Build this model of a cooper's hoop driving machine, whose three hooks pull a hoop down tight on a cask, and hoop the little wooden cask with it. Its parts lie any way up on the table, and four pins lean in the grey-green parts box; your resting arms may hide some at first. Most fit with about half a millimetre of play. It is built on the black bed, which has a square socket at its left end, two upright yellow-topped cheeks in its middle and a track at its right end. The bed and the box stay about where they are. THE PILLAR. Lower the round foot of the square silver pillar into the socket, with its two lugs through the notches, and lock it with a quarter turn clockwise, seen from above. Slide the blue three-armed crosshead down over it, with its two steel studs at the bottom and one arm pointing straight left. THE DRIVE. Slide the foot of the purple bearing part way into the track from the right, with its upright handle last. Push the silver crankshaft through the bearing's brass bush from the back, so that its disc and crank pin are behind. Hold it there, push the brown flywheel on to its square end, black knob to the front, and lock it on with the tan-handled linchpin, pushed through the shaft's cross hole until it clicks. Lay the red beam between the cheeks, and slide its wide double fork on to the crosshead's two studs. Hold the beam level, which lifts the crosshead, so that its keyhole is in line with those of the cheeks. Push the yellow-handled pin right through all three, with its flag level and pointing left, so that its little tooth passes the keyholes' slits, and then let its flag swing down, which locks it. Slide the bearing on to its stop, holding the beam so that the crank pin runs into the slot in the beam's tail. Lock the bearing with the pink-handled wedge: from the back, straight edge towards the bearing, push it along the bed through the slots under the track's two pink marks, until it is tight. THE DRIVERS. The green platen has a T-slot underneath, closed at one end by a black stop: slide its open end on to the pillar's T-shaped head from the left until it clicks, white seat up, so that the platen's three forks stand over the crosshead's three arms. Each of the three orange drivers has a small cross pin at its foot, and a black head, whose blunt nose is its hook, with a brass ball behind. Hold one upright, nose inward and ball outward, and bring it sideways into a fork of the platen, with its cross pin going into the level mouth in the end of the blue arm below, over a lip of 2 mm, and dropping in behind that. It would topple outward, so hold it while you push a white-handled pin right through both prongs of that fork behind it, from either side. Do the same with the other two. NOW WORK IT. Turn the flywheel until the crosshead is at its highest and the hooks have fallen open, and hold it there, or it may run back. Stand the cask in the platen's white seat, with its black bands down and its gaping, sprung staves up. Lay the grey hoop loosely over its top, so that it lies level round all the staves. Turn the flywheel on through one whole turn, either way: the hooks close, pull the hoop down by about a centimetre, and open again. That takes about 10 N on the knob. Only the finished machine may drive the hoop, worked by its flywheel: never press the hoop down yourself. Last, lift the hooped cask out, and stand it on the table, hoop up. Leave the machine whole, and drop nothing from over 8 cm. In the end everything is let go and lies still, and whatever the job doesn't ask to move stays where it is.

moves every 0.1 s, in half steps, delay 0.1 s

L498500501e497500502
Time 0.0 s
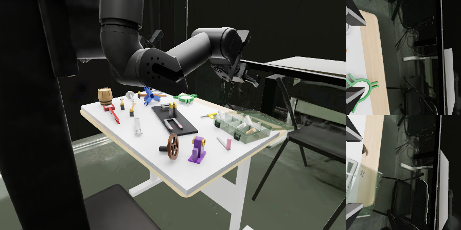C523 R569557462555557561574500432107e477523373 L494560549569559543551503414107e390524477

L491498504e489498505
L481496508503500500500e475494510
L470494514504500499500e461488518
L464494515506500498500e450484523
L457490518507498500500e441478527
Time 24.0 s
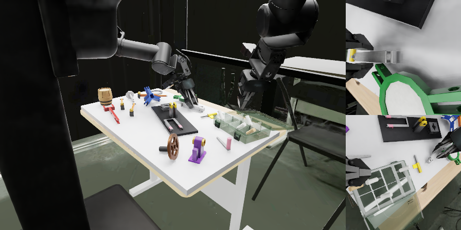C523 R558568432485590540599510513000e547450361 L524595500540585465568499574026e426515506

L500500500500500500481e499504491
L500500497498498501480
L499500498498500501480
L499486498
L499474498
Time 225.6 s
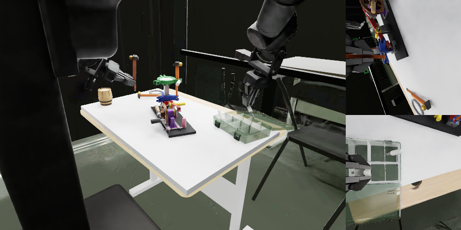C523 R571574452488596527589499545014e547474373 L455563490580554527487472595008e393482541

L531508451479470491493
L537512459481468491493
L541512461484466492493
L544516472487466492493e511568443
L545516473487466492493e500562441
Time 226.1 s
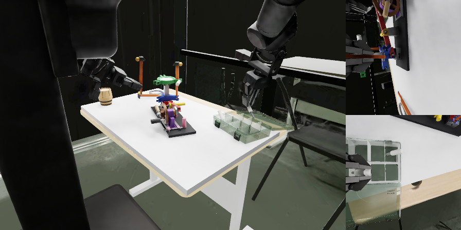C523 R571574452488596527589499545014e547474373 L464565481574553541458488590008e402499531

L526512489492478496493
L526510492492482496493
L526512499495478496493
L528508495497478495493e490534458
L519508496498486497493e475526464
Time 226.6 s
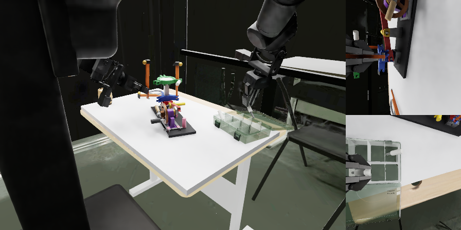C523 R571574452488596527589499545014e547474373 L471569478566553553440496580008e403509521

L514508500498488497493
L516506501498488497493
L517504500498486497493
L516506501498486497493e481520467
L516506501499488496493e475520461
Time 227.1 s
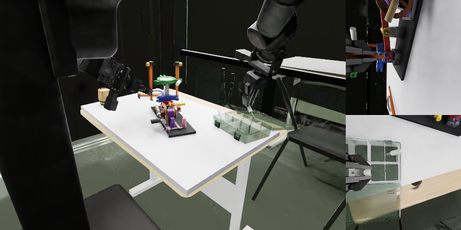C523 R571574452488596527589499545014e547474373 L474570478561553559431499572008e401514514

L508506501499490498493
L507502500
L506500501
hold
hold
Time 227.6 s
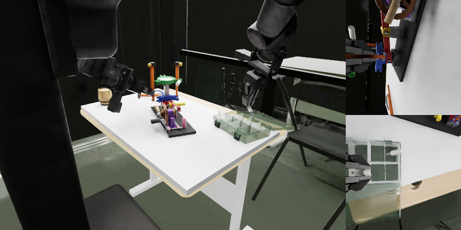C523 R571574452488596527589499545014e547474373 L476571478559552562427500569008e399516510

hold
L504500502e502502496
L508502504500496497493e504504495
L508504504e504504492
L506500501e502502496
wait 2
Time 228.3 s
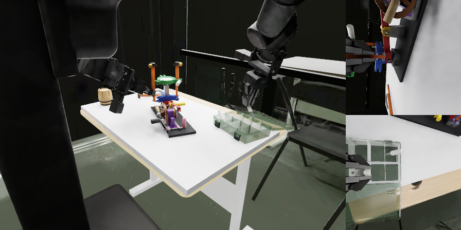C523 R571574452488596527589499545014e547474373 L477572479558552563426500567008e399517509

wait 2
R492486503499516506490
R483472504496532512490
R478466511496534512490 L506500505
R476468512498534511490 L511500512e488500496
R471470511496534512490 L513502515e485500496
R469474507496534512490 L509502516
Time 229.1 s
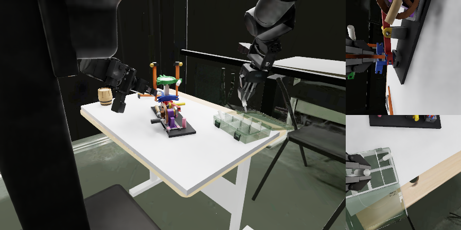C523 R565568453485595527598510518014e547473372 L479572480558551563427501568008e399517509

R466478511496534512490 L505502511
R465482510495534513490 L502502510
R465482513496532515490 L503500508
R465484513498534514490 L503500505
R465488510495536513490 L502500503
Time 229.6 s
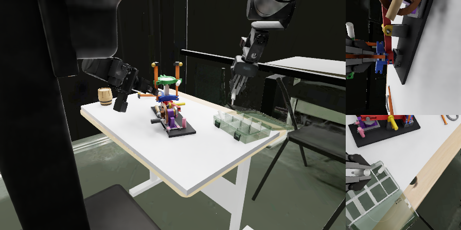C523 R556562455482594528596523486014e546475372 L480572481558552563426501567008e398517509

R463490509493534515490 L501502504
R463490509495534513490 L502502503e491502494
R464492508495534513490 L504500502e493502493
R463496507493534515490 L502500506
R465498505492536516490 L504500509
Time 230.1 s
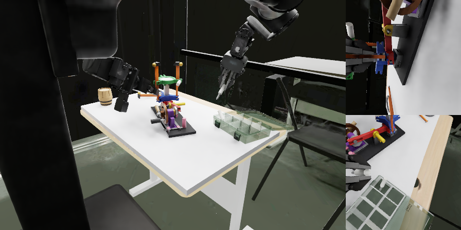C523 R547558457479593530585532459014e544480372 L481572482558552563426501567008e397517508

R463498504492536516490 L503502508
R461498503492534513490 L502500506
R458500503490532514490
R455502502492532516490
R456502504492534516490
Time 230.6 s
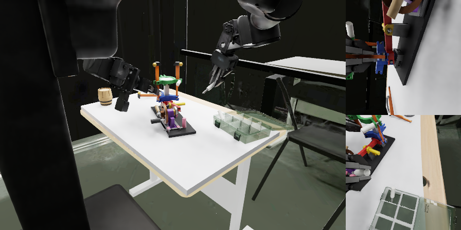C523 R537556460476592531560539430014e541483367 L481572483558552563426501567008e397517509

R455500502490534514490
R455500505490532514490
R455500505492532516490
R455500505490532517490
R455502505490532517490
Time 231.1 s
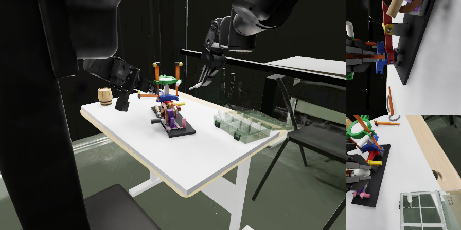C523 R527555462474591531529539413014e538486363 L481572483558552563426500568008e397517509

R454502508490532517490
R450502509490532517490
R451502510492532516490
R451502510490532517490
R451502510490532517490
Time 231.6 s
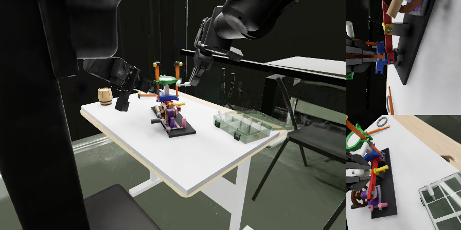C523 R517556464471590532496532405014e534491361 L481572483558552563426500567008e397517509

R451502510490532517490
R451504510488532518490
R450506513490532517490
R450506513490530517490
R452506512490530517490
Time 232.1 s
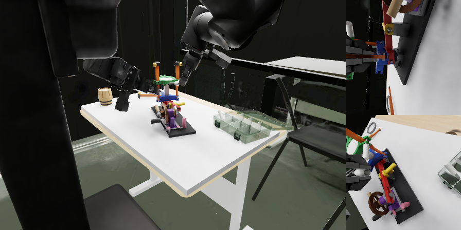C523 R507557467468589533463520409014e529499365 L481572483558552563426500567008e397517509

R469504507494518512490
R473504507495514511490
R477508506493520510490
R470506509493518510490
R480504507496510508490
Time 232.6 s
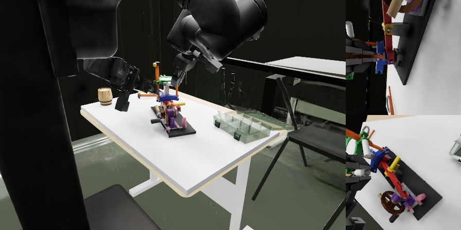C523 R500558469466588533444510417014e524505369 L481572483558552563426500568008e397517509

R483504504497508507490
R485506503495512506490
R483506507495512506490
R481506508496512508490
R482508505496512508490
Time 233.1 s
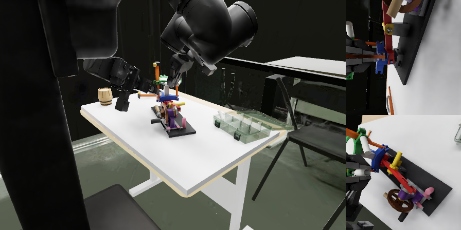C523 R497559470465587533437504423014e521508372 L481572483558552563426500568008e397517509

R488506504496508505490
R494504502
hold
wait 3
L501500502498498501493
L503502505
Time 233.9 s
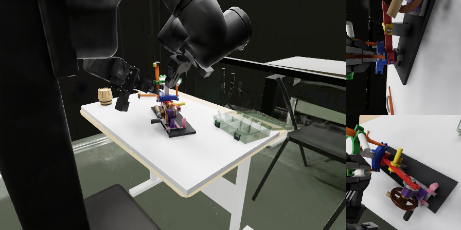C523 R495560471464587534433500426014e519510373 L481572483558552563426500567008e397517509

L506500505496498501493
L506500505
L503500505498500501493
L498504501
hold
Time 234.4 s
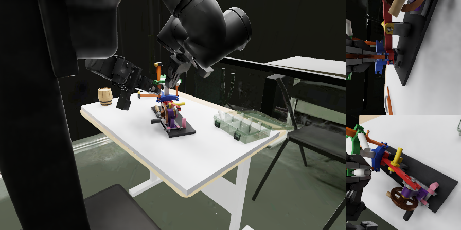C523 R494560471463587533433500426014e518511373 L482572484557554562426501567008e397516510

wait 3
R497500502502502503490
R495500506505506507490
R496498508505504504490
R496498505
R498500504
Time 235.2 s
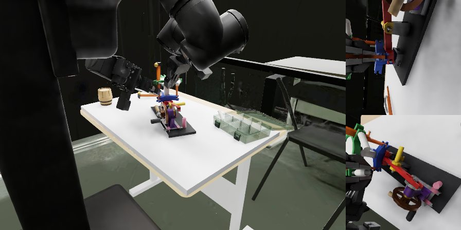C523 R493560471462585536431500427014e517511372 L482572484557554562425501567008e397516510

R498500504
R498498504
R500496503
R501498504
R501500504
